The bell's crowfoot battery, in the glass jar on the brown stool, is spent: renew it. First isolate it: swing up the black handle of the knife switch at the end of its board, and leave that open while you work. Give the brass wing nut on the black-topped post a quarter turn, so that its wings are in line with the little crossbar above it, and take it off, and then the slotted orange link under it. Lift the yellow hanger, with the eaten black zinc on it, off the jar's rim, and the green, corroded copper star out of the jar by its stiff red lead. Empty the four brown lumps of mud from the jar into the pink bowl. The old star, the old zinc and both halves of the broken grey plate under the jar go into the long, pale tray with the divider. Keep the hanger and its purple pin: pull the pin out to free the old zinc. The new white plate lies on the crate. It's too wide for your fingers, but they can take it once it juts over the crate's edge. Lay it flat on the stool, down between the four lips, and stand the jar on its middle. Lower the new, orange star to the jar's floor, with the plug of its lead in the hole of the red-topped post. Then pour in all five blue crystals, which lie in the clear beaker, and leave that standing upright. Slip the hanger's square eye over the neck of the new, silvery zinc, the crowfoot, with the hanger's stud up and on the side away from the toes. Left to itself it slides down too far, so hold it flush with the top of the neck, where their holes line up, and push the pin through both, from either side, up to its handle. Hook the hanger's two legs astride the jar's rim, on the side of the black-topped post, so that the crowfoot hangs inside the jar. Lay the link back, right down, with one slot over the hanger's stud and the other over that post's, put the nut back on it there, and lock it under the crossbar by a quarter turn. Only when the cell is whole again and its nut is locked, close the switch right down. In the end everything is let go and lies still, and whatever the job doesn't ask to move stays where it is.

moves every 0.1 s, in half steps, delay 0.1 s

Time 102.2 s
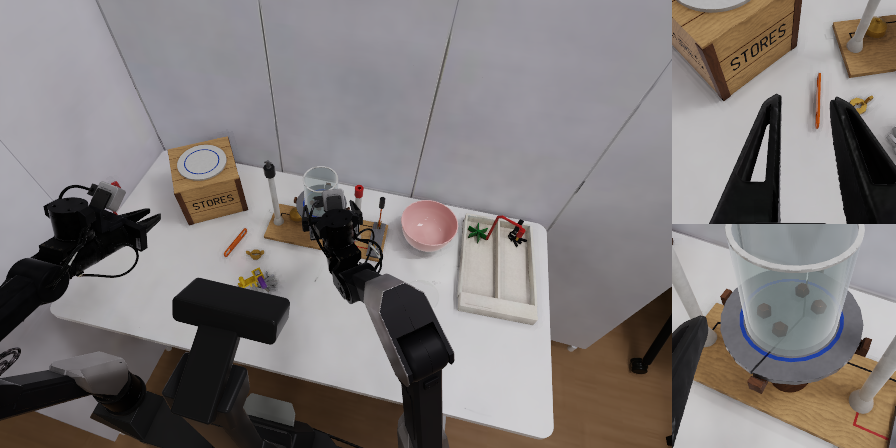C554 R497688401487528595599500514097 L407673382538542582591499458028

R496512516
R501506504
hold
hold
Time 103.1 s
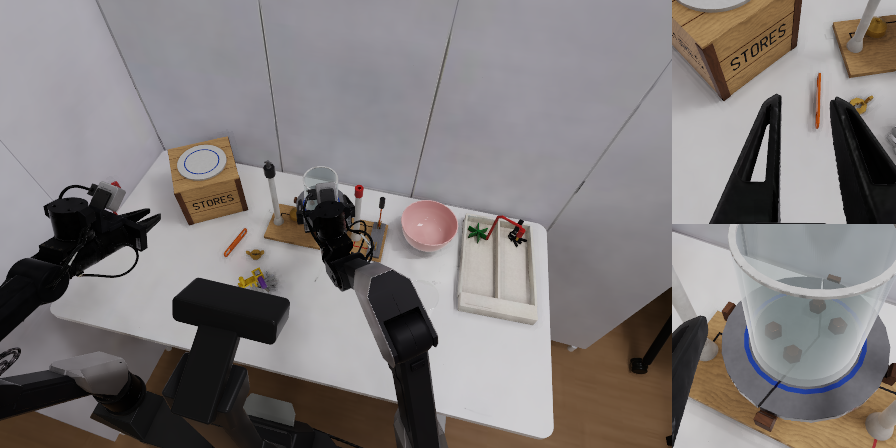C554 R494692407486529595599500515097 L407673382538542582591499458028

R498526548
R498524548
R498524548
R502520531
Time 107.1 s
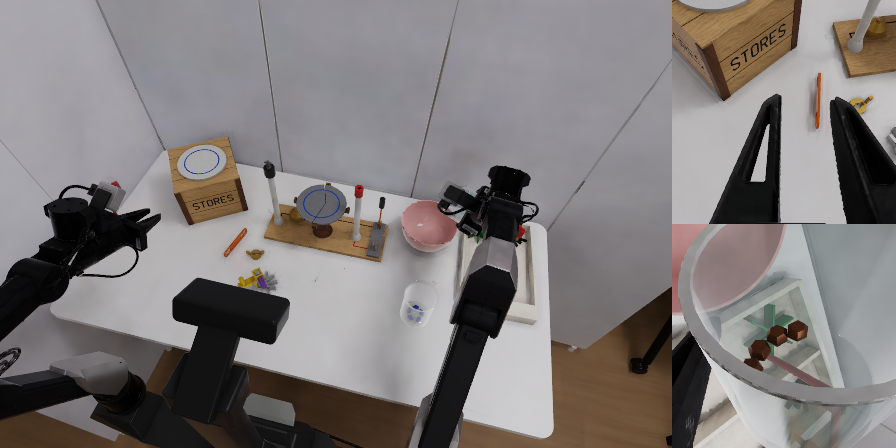C554 R584707409507574566545438565084 L407673382538542582591499458028

R475510507498496469490
R476482504504494493490
R489468505508496498490
R493474504506498498490
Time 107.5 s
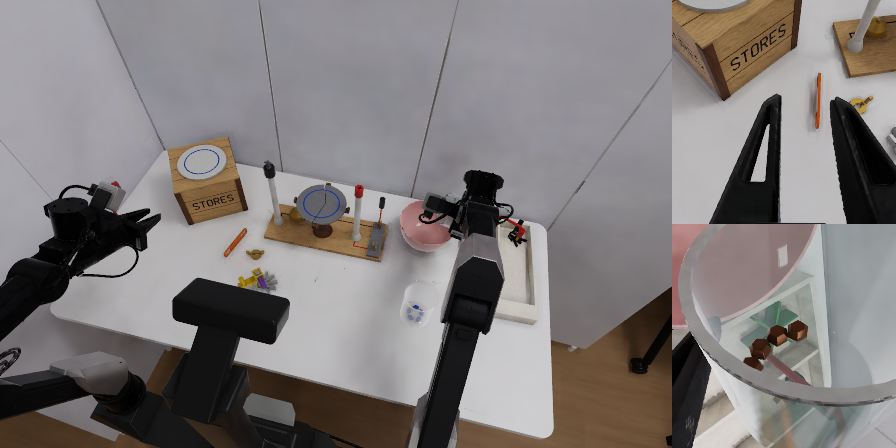C554 R581711409515576564536436568084 L407673382538542582591499458028

R495478505
R495478505506500498490
R497482503
R497490503
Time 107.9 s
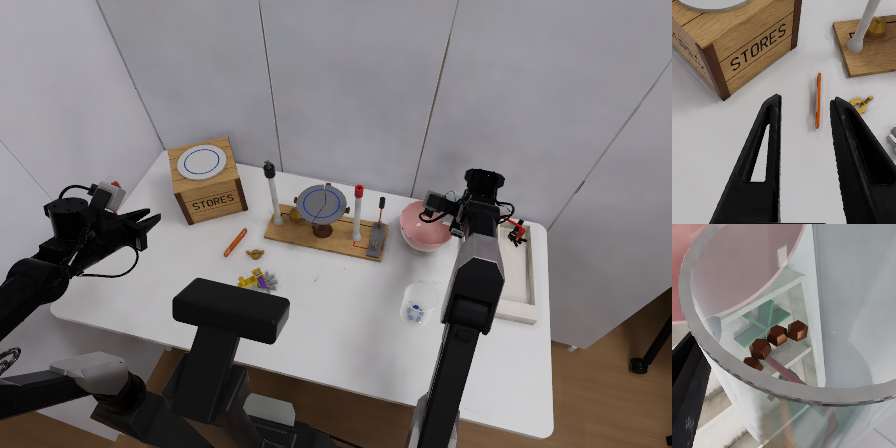C554 R581709410515574565535434567084 L407673382538542582591499458028

R496498501
hold
hold
hold
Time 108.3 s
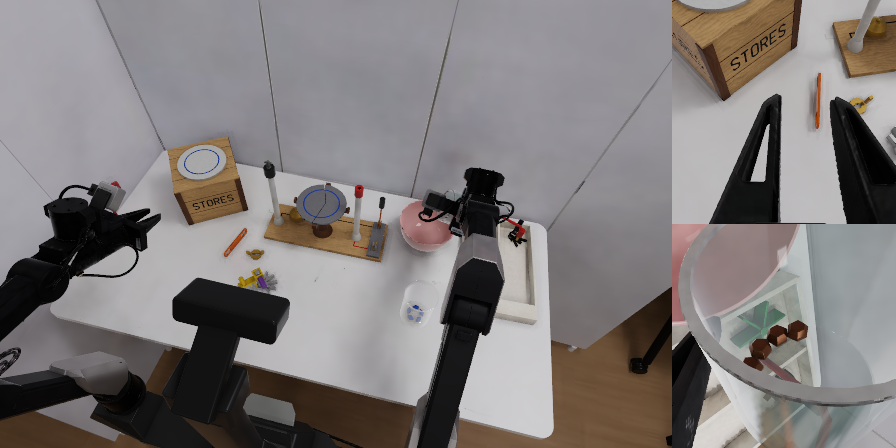C554 R581709410515574565535434567084 L407673382538542582591499458028

hold
R498500501498500494490
R498500501499500488490
R494500502497498482490
R492498500496498478490
R490496501498500476490
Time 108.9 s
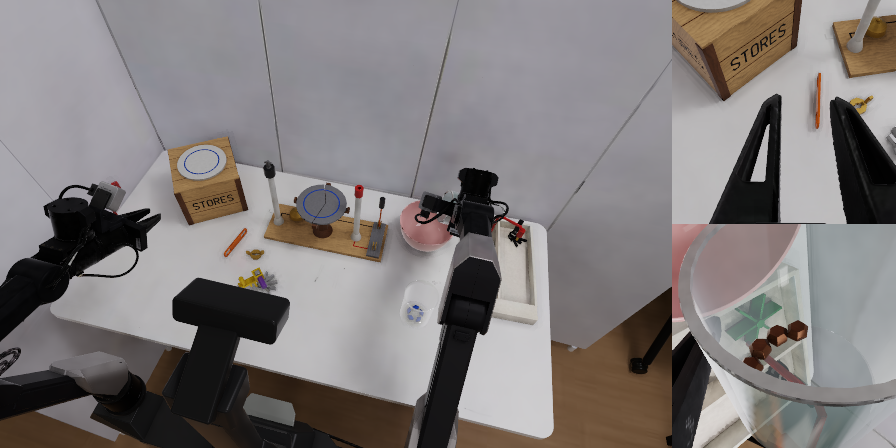C554 R581709410523573564528432568084 L407673382538542582591499458028

R488496501497500474490
R488498501495498474490
R488498503496498476490
R488500501496498476490
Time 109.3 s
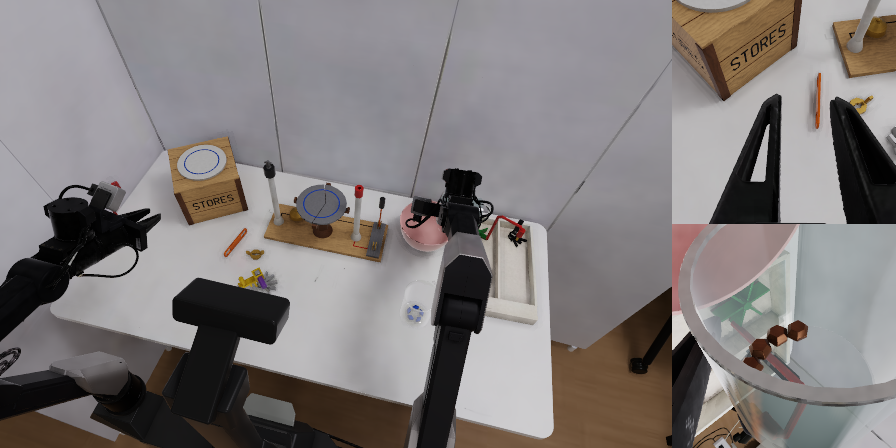C554 R580709410535570562517430569084 L407673382538542582591499458028

R488502501495498474490
R486506502495500474490
R486508502498500476490
R486514502496498476490
